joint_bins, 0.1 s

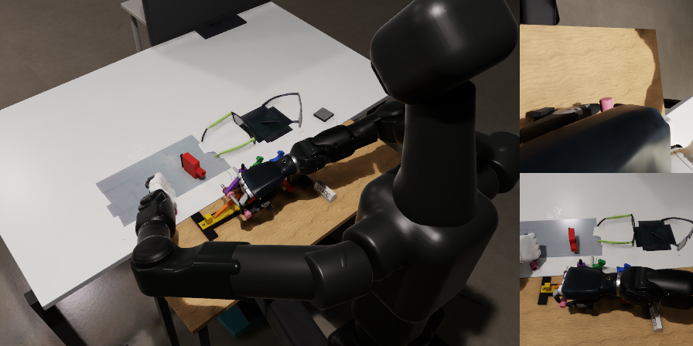R joints -63 -21 78 5 -24 -6 -2, 362 140 84, -23 56 -79, 13 83 55, 15, tips -31 90 169, -32 131 175, -33 99 117, -52 101 114, -69 103 109. L joints -60 49 -77 26 72 -10 1, 585 304 12, 57 36 -74, 43 -90 -11, 30, tips -7 86 173, -7 137 185, 6 98 122, 25 101 123, 44 103 122. Camera -267 552 1054, 55 -39 -74, -58 -81 0

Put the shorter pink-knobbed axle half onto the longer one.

128 128 128 128 128 128 128 0 128 128 128 128 128 128 128 128 128 128 128 128 128 128 128 128 127 127 131 128 128 130 95 128 128 128 128 128 128 128 128 128 128 128 128 128 128 128
